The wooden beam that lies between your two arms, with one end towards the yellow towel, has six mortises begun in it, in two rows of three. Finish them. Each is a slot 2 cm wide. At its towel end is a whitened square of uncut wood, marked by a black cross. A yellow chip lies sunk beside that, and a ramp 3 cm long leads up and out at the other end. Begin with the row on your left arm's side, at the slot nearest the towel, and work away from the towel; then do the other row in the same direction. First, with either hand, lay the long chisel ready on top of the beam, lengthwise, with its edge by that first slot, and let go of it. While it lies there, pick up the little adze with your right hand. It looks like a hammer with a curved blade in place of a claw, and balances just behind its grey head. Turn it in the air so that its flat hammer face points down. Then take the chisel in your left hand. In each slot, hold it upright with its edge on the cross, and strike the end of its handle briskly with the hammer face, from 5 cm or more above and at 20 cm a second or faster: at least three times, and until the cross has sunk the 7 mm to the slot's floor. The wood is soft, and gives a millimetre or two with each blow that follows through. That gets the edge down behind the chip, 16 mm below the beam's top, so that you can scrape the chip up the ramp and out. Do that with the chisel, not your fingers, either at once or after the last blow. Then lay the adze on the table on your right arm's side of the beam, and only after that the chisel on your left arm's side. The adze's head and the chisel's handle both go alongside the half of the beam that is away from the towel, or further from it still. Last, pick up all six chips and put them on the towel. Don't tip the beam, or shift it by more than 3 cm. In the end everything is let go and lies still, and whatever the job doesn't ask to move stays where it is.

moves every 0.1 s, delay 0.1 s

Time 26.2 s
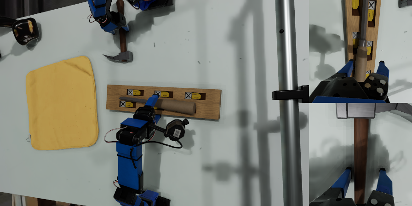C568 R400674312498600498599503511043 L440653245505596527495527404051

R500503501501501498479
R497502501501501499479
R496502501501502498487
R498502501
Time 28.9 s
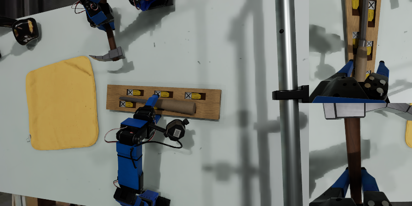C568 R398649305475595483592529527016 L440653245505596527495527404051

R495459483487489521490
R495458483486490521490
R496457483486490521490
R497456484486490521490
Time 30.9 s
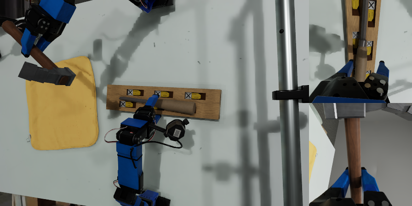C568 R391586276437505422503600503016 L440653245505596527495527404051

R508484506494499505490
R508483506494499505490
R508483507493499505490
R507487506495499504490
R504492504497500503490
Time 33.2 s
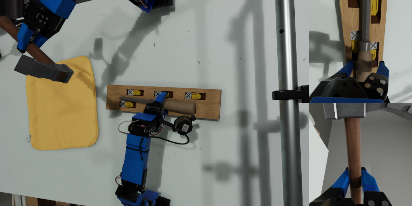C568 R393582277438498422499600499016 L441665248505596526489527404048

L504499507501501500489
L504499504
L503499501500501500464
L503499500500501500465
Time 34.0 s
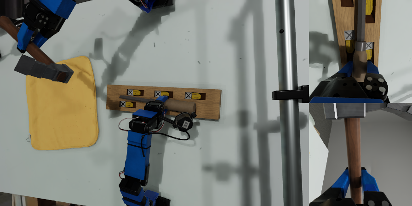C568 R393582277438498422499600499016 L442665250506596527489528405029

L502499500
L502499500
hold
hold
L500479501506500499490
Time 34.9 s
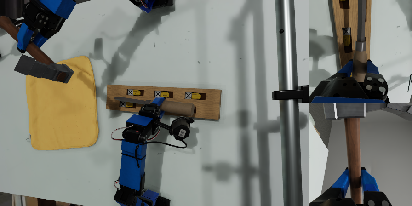C568 R393582277438498422499600499016 L443655249508592538496538408029

L482483503511482492490
L482480504513482491490
L483482504513482491490
L482482503513482491490
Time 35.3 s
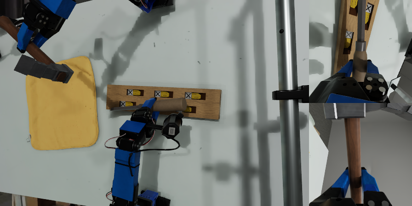C568 R393582277438498422499600499016 L438651250507586550522547415029

L482481503513483491490
L482481503514483491490
L482481503514483490490
L482480502514483490490
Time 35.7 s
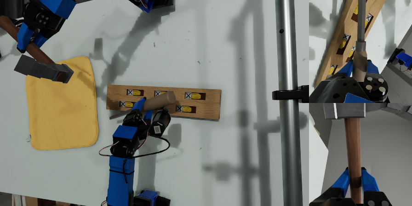C568 R393582277438498422499600499016 L433647250506579561546553428029

L482479502515484490490
L482480502515484490490
L481480502515484490490
L481480501516485490490
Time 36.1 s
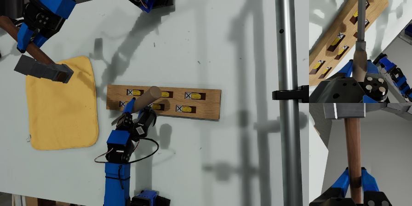C568 R393582277438498422499600499016 L428643251502569573566554447029

L482479501516485489490
L482479501516486489490
L481479501517486490490
L481479500517486489490
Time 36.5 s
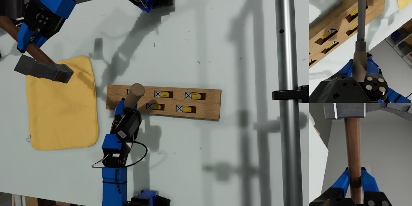C568 R393582277438498422499600499016 L423639252498558582580550467029

L481478499517487489490
L482478500518488489490
L482477500519488490490
L482478499518489490490
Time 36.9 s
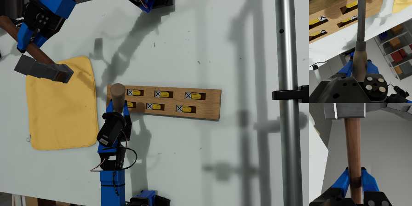C568 R393582277438498422499600499016 L417634253492542591592538491029

L481477498519489489490
L481477498520490489490
L481477497520490490490
L482477497519491490490
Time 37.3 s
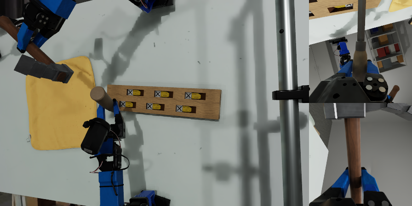C568 R393582277438498422499600499016 L411630253485525596597522510029

L482476497520492490490
L481476497521492490490
L481479496520493490490
L487486497512495495490
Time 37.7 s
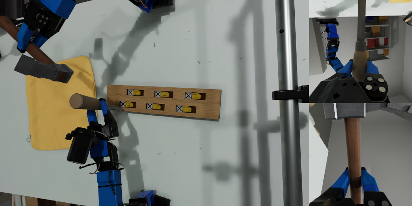C568 R393582277438498422499600499016 L406623253478505597598502522029

L493490497506497499490
L494491497505498500490
L495491497505498500490
L495491497504498500490
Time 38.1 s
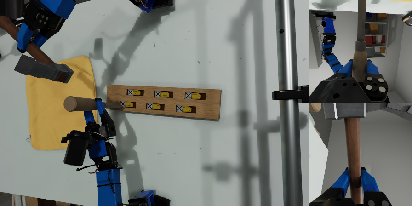C568 R393582277438498422499600499016 L405623253477505597597501523029

L495490498505498500490
L495491498504498500490
L497493498503499501490
L499495499
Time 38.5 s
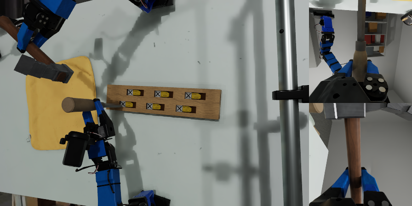C568 R393582277438498422499600499016 L404622253476503597597500524029

L500495499
L500497499
hold
hold
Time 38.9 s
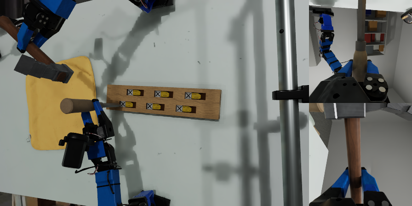C568 R393582277438498422499600499016 L404621252476502597597500524029

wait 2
R491498490495500495490 L497505501501499498490
R482497478490499489490 L494510501502498496490
R478500473490499485490 L494517502500498496490
R480500475491499487490 L497521502497499498490
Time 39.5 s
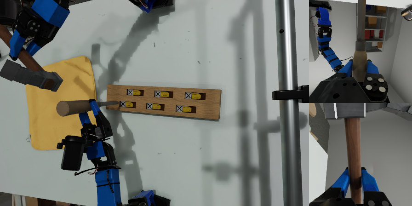C568 R387581270438496422510599487016 L402622253474497596596497526029

R487500484494499492490 L499514501
R489501487495499493490 L498509501
R489501486495499492490 L498510501
R489502487496499492490 L498510501
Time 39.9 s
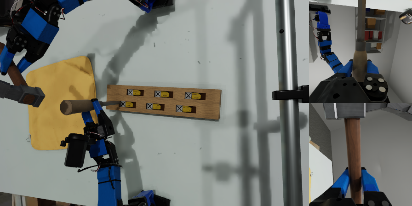C568 R382579265438494422520595477016 L401624253473497596596497527029

R491503489497499493490 L498508500498499499490
R493502492498500495490 L499509501
R496503495500500497490 L500511501497500498490
R498504498 L500514501495500498490
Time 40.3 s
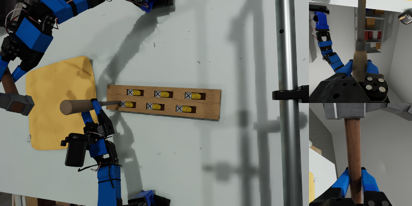C568 R379579262438494422525593473016 L401625253473498596596497527029

R499503499 L500513501496500498490
R499503499 L500514501496500498490
R499503499 L500515501495500498490
R498504498 L500513500496500498490
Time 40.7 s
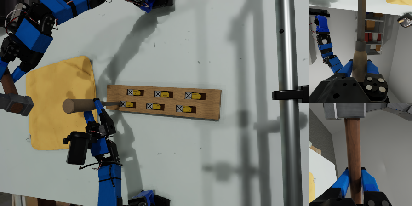C568 R379579262438495422525593474016 L401627253473500596596497527029

R499502499 L500510500497500498490
L500509500497500499490
L500509500497500499490
L500510501496500498490
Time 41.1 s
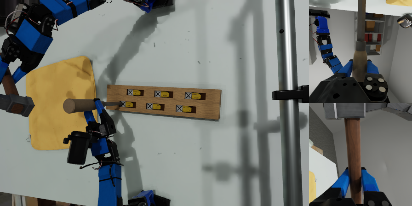C568 R379580261438495422526593474016 L401627253472500596596496528029

L500510501496500498490
L500509500497500499490
L500508500497500499490
L500505500
L500504500
L500504500
L500504501
L500503501
L500503500
L500502500
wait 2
R500515500506501505490
R500530501512502512490
R502538500515501514490
R503535499514500514490
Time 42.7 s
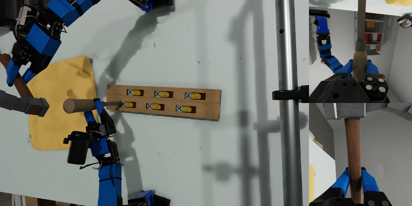C568 R379591261438499422514598487016 L401627253472500596596496528029

R503532496513500516490
R502532493512499516490
R501506499502500503490
R500490504497500487490
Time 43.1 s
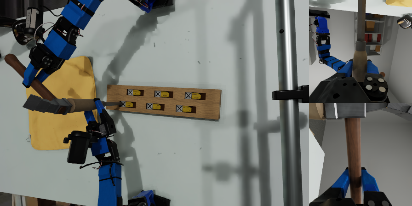C568 R380596261438492422494600495016 L400628253472500596596496528029

R500478505492500484490
R499465505486500488490
R500461503484499489490
R500466500486499487490
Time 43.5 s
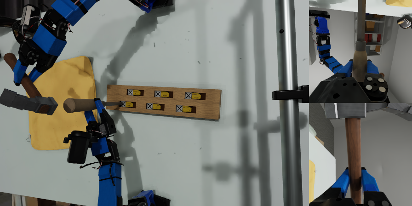C568 R379586261438497422520596481016 L400628253472500596596496528029

R500495500498500499490
R501522501509501513490
R501539498516501513490
R501539497515501513490
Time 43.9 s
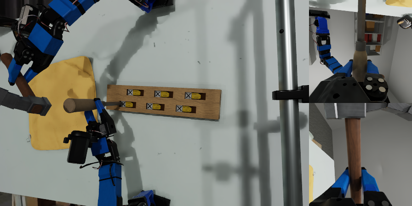C568 R379593260438500422514598489016 L400628253472500596596496528029

R503529497512500516490
R502531493512499516490
R501508499502500502490
R499492505497500486490
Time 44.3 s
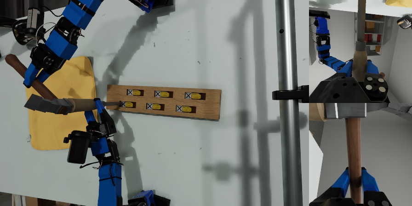C568 R380596261438492422495600494016 L400628253472501596596496528029

R499479505492500484490
R499467504486500487490
R500461503484499489490
R500465501486499488490
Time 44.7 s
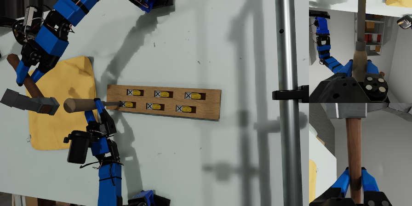C568 R379589261438498422518597483016 L400628253472501596596496528029

R500495500499500499490
R501522500509501512490
R500538498515501514490
R501538497515501513490
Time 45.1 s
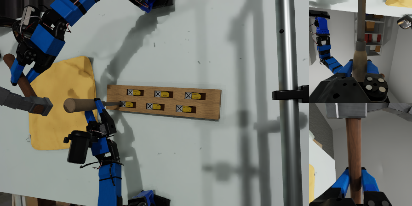C568 R379594260438500422514598489016 L400628253472501596596496528029

R503530496512500516490
R502531493512499516490
R500510499504500501490
R499494505497500486490
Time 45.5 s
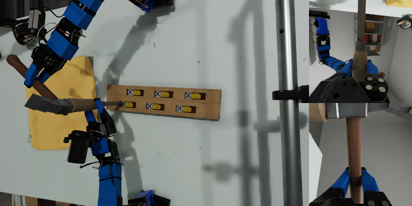C568 R380597261438491422494600493016 L400628253472501596596496528029

R499481505492500484490
R499469504488500487490
R500460503484500489490
R500464501485499488490
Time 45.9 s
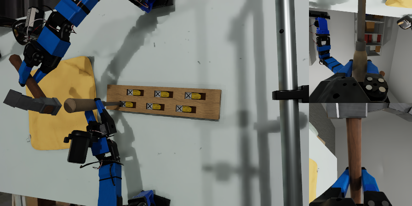C568 R380589261438497422520596481016 L400628253472501596596496528029

R500481500492499493490
R500493500
hold
hold
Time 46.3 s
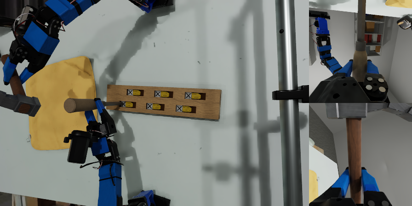C568 R379584261438496422526593474016 L400628253472501596596496528029

R501498501
R501498501
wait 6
R501511501506501506490 L500502500
R503522502513501512490 L500504500
R502534499516501513490 L500504500
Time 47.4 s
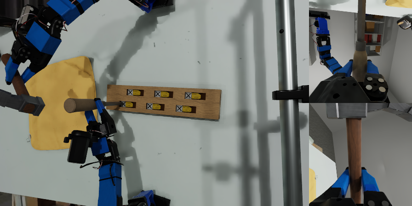C568 R380588262438497422517597482016 L401628253472501596596496528029

R501538496514500514490 L500503500
R501537493513500515490 L500502500
R500537491513499515490 L500502500
R500510498505500503490 L500502500
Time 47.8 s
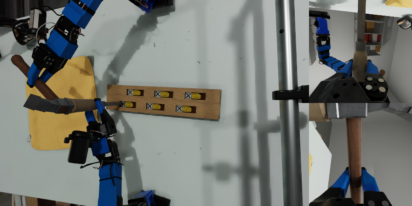C568 R381596261439489422490599493016 L401628253472501596596496528029

R499494504501500489490 L500502500
R498483504495500485490
R498471504489500485490
R498465503488500486490
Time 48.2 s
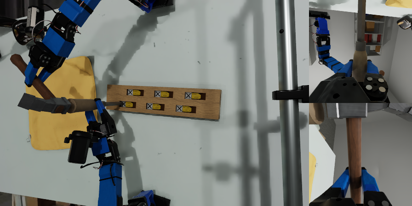C568 R381594261438500421509599492016 L401628253472501596596496528029

R499468500489499486490
R498499498499500498490
R499526498508501512490
R500542496515501514490
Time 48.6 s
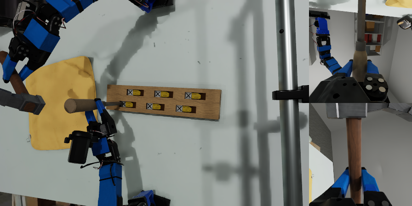C568 R380588262438496422513598485016 L401628253472501596596496528029

R500542496515501513490
R502534495512500515490
R501536491513499515490
R499515497505500500490
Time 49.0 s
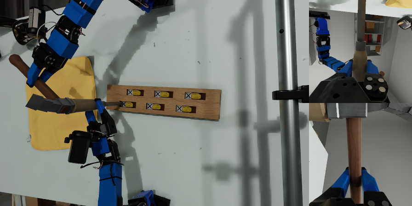C568 R382595261439487422485599494016 L400629253472501596596496528029

R497499503499500484490
R497484504494500482490
R497472504490500484490
R499463503487500486490
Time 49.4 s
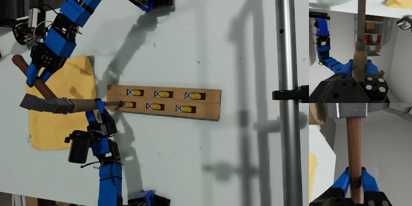C568 R381592262438499421512599490016 L400629253472501596596496528029

R498466500488499486490
R498498498499500498490
R498526499509501512490
R499543497515501514490
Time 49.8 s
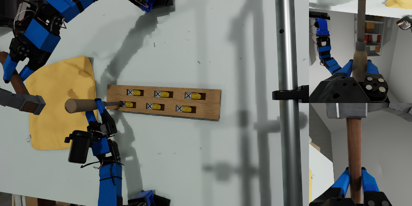C568 R381588262438496421514598485016 L400629253472501596596496528029

R500542496515501513490
R502534495512500515490
R501535491512499515490
R499514497505500501490
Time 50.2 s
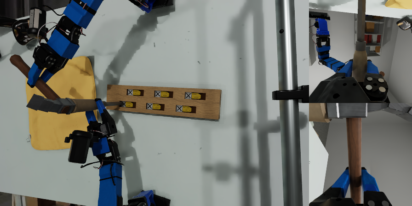C568 R381597261439491421491599495016 L400629253472501596596496528029

R497498503499500485490
R497499503500500488490
R498489502496500492490
R498481502493500490490
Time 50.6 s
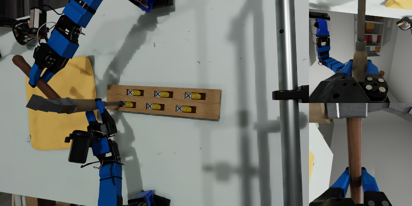C568 R381598261438501421506600496016 L400629253472501596596496528029

R498477502492500492490
R498490500496500495490
R498494500497500495490
R497494500497500494490
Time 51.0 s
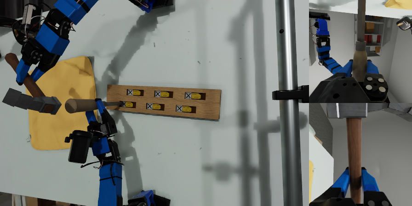C568 R381590262438498421513598487016 L400629253472501596596496528029

R498491500497500495490
R498493499498500496490
R498495499498500496490
R498496499498500496490
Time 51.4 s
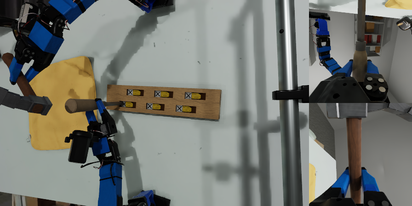C568 R381586262438498421520596482016 L400629253472501596596496528029

R498496499498500496490
R498496499499500496490
R498499499
R498501499
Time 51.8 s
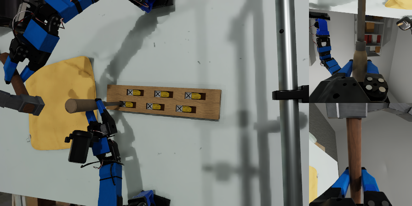C568 R381583262438498421523595479016 L400629253472501596596496528029

R498504498
R498504499
R498503499
R498503499
R498503499
